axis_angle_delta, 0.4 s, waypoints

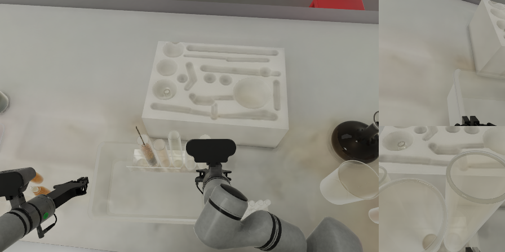R 361 -7 151, 46 3 -89, 7 -100 0, 3. L 295 343 156, 61 -14 -78, 7 -97 22, 5. Camera 149 17 860, 44 7 -90, 11 -99 -2

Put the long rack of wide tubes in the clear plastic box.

right position: -0.7 6.4 -0.1; rotation: 0.34 -0.61 0.72 0.5; gripper: 0.0
left rotation: 0.08 0.42 0.90 0.1; gripper: 0.5
